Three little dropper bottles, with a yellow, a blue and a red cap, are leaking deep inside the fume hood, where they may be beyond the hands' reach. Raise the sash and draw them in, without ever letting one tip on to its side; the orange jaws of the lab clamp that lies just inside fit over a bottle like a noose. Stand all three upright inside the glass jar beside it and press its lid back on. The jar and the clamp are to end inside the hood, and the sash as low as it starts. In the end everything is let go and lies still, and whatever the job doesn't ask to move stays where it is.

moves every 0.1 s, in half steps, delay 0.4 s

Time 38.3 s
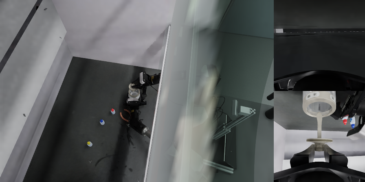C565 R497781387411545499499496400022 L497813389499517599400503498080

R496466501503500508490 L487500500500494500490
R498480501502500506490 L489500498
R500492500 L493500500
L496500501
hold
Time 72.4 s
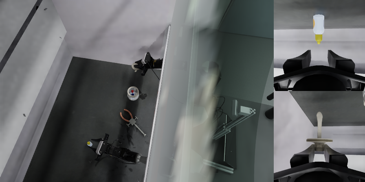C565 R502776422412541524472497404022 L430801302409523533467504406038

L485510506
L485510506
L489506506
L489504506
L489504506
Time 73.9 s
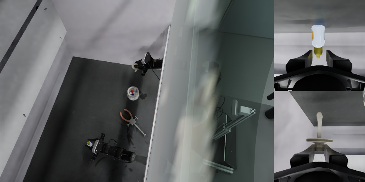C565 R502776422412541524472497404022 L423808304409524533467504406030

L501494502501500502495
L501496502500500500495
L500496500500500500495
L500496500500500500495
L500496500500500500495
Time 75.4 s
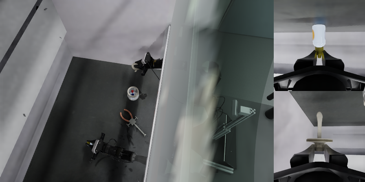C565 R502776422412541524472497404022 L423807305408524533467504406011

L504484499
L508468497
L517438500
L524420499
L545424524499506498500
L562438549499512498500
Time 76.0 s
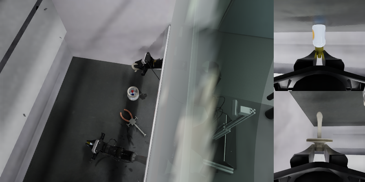C565 R502776422412541524472497404022 L423806305408523533467504406011

L576468578498518497500
L583492597498522494500
L585506606496524495500
L585508606496524495500
L584508605498522497500
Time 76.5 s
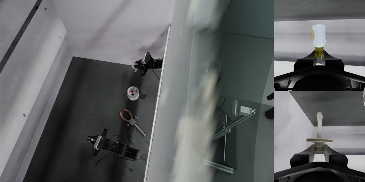C565 R502776422412541524472497404022 L430787309409521536464505407011

L583504603499522498500
L581504604499522498500
L581504604499524498500
L581504604499524498500
L583506603498524497500
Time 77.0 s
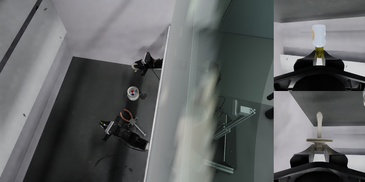C565 R502776422412541524472497404022 L449783331417523551449504414011

L583508603496522495500
L583504603498522497500
L581500604498522497500
L579504605498522497500
L578512604498522497500
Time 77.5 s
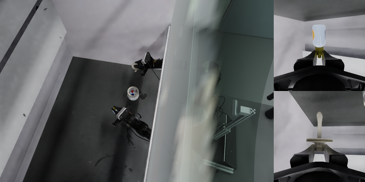C565 R502776422412541524472497404022 L467780353427522564435504424011

L575522603495522496500
L565530593494520495500
L559532585494518495500
L544544565495514496500
L531554552495510496500
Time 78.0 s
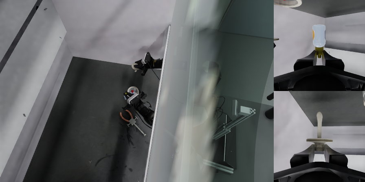C565 R502776422412541524472497404022 L485773375438520576423504436011

L515558534496506498500
L506554521
L498540511
L495530506
L494528505
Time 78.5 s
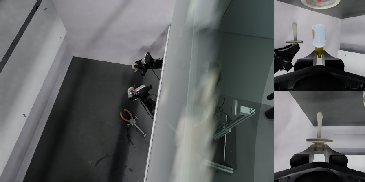C565 R502776422412541524472497404022 L497776389448522582416504446011

L494528505
L495528504
L495528504
L495524504
L497516502
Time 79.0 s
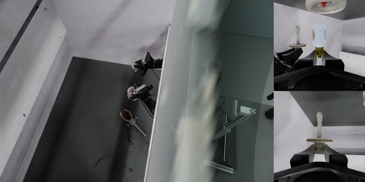C565 R502776422412541524472497404022 L498779391449522583416504447011

L498506501
hold
hold
hold
L501508502
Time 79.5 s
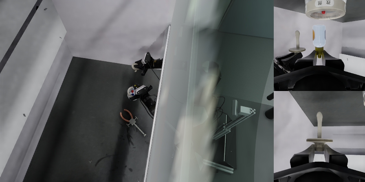C565 R502776422412541524472497404022 L498783391449523583416504446011

L501516502
L502528503
L502534503
L504540505
L505540504
L502540503
L502540503
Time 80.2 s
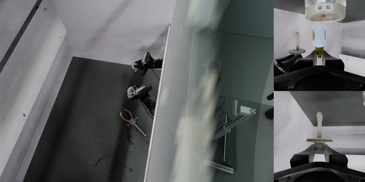C565 R502776422412541524472497404022 L498785391448523582416504446011

L500540503
L500542503
L501536502
L500530500
L500518500
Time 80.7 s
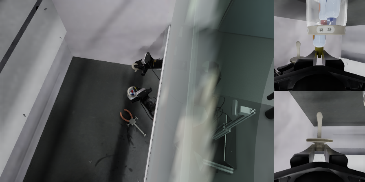C565 R502776422412541524472497404022 L498793391448523582416504446011

L501506502
hold
hold
hold
L501500502500500500514
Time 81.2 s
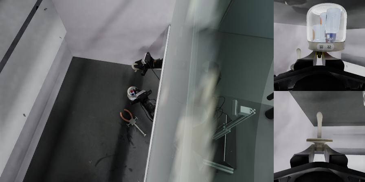C565 R502776422412541524472497404022 L498799391448523582416504446011

hold
L501500502498500501496
L500500500500500500495
L500500500500500500495
hold
hold
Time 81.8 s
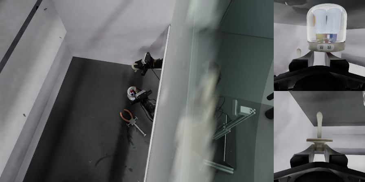C565 R502776422412541524472497404022 L498800391448523582416504446022

hold
hold
hold
L500500500500500500505
L500500500500500500505
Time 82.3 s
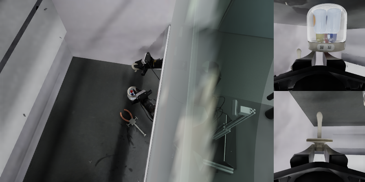C565 R502776422412541524472497404022 L498800392448523582416504446015

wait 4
L504486495
L506472488
L507464472501504504511
L507456460504506509511
L500466453510514513518
L489474448512518513514
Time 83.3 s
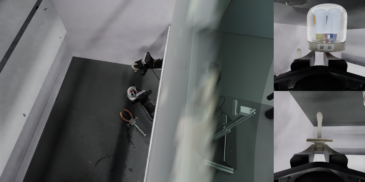C565 R502776422412541524472497404022 L498799391448523582416504446019

L486484448512526509520
L487490450511532504514
L490494453507534500518
L491498454505536496512
L490506460500532493515
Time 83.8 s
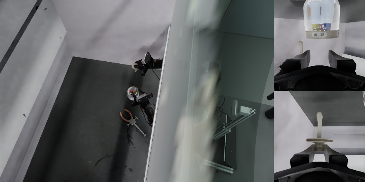C565 R502776422412541524472497404022 L500794384454516588411501454045

L487512462496530491510
L480522470491524492512
L475530474491518492508
L471548482491510492508
L468562491493506490505
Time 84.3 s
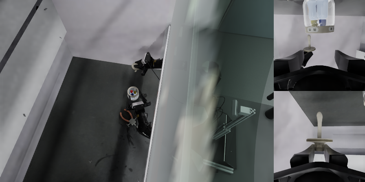C565 R502776422412541524472497404022 L500792375480511597402500480073

L464568502496496491500
L463566508500488493500
L462550506502484493500
L461534504504482495500
L465516504505482494500
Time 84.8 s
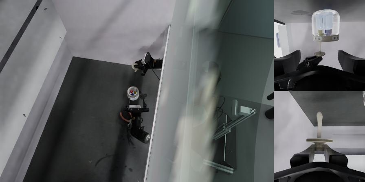C565 R502776422412541524472497404022 L501799372501517598400501501085

L467506502505482494500
L467500502505484494500
L468502501502484493500
L468502501502484493500
L468500501504484492500
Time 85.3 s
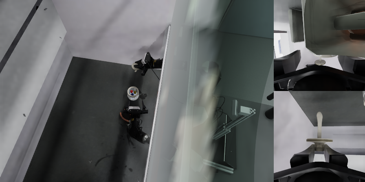C565 R502776422412541524472497404022 L500808372502519598400501502085

L471502502502484493500
L477502500502488496500
L487500500500492497500
L496500501
L500502500
hold
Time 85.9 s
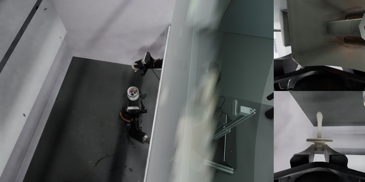C565 R502776422412541524472497404022 L497808372498518598400503497085

hold
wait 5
R496500485499496498490 L501504512
R494498469499494498490 L501512524
R490496437498486494490 L499514536
R487494410497482492490 L498516541
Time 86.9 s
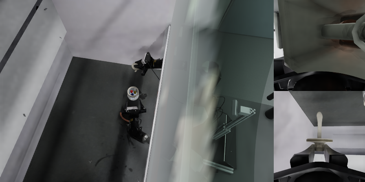C565 R502776422412541524472497404022 L496808373495518598400504494085

R484494389497476492490 L496508538
R483496380496476495490 L495504536
R486500388499476496490 L494500535
R486504398498478497490 L494498535
R489508418500482497490 L494500532
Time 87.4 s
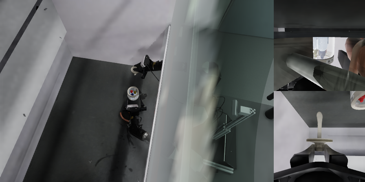C565 R500775413412544518479497402022 L496811378496518598400504495085

R491512432499486498490 L494498532
R493510448499490498490 L493498528
R494506459499492498490 L492496523
R495504476 L494494515
R498500487 L493492508
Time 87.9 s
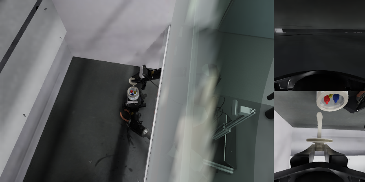C565 R497775393411545504494498400022 L496813385496517598400505496085

R500500493 L492490503
R499500496 L491488502
R499500496 L493490500
R499500496 L494494499
R499500496 L494496499
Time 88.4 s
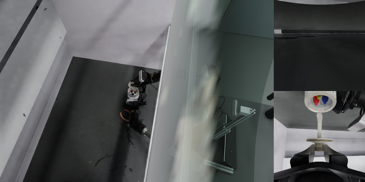C565 R496776388411546500498497400022 L496814389497518598400505496085

L497496500
L497496500
hold
hold
hold
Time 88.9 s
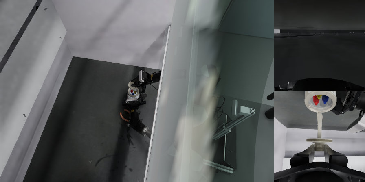C565 R496776388411546500498497400022 L495813389496518598400504495085

hold
R502510496 L500500500501500502460
R504520495 L500500500501500502460
R502536496 L499500498501500502460
R502548499 L500500500501500502460
R500552500 L500502500500500500460
R498554501
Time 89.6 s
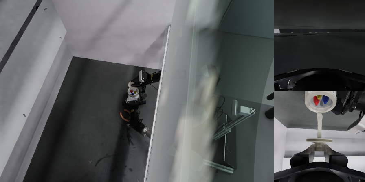C565 R496777387411546500498497400022 L495813389495518598400504495080

R498554501
R500552500
R500550500
R500546500
R500540497
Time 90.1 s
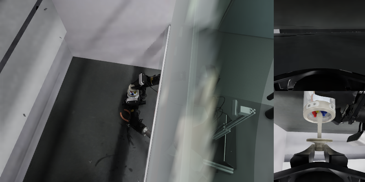C565 R497786387412547500498497400022 L495813389495518598400503495080

R500536497
R503524498
R503516498
R504512499
R504510499
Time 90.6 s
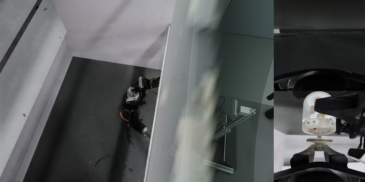C565 R496794387411546500499497400022 L495813389495517598400503495080

R504510499
R504510499
R504508499
R504508499
R502504499
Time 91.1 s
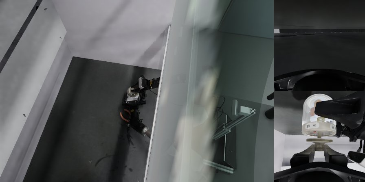C565 R496796387411546499500498400022 L495813389495517598400503495080

hold
hold
hold
hold
R496500501501500494490
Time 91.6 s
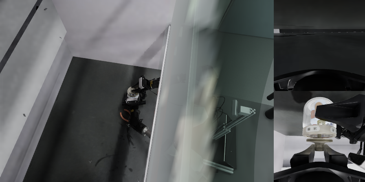C565 R497797387411546499499497400022 L495813389495517598400504495080

R488502501500500487490
R491506502500500490490
R496506501501498494490
R497508500
R497514500
R500518500499500496490
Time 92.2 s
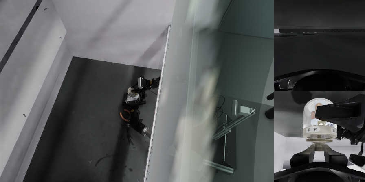C565 R496797387413549500499497400022 L495813389495517598400504495080

R503524500500500493490
R507536500500500487490
R512548499501500484490
R514558499500500480490
R517570500499500476490
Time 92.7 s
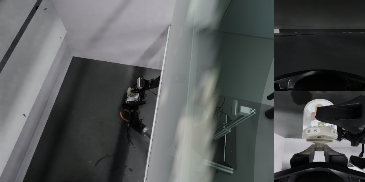C565 R495798387413550499499497400022 L495813389495517598400504494080

R517568500502500476490
R517566500502500476490
R513550500501500482490
R509534498502498489490
R509536498502498489490
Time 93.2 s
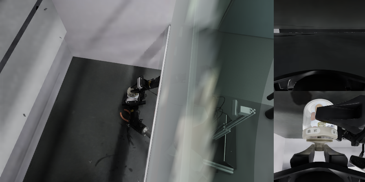C565 R495798387413550499499496400022 L495813389495517598400504494080

R509538498502498489490
R509538498500498487490
R509538498500500487490
R507538500500500487490
R508538501500500487490
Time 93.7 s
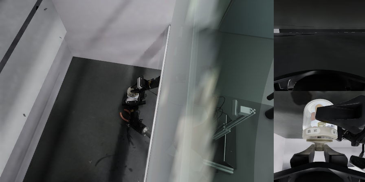C565 R495798387413550499499497400022 L495813389495517598400504494080

R509536498500500487490
R509534498502500489490
R507532500502500489490
R507532500502498489490
R507532500502498489490
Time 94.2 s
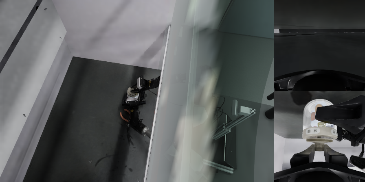C565 R495798387413550499499497400022 L495813389495517598400504494080

R507532500502498489490
R507532500500500490490
R507530500500500490490
R507530500498500491490
R507530500500500490490
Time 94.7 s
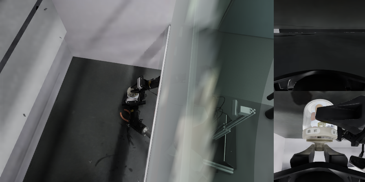C565 R495798387414550499499497400022 L495813389495517598400504494080

R508530501500500490490
R507530502500500490490
R506530501498500491490
R507530500500500490490
R507530500500500490490
R506528501498502491490
R507528502498502491490
R507528502498500491490
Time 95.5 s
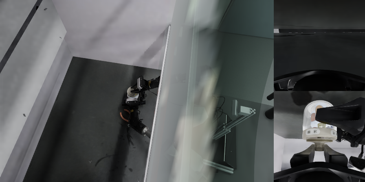C565 R495799387414551499500498400022 L495813389495517598400504494080

R507530502500500490490
R507528500500500490490
R507528500498500491490
R507528500498500491490
R506510501499500498490
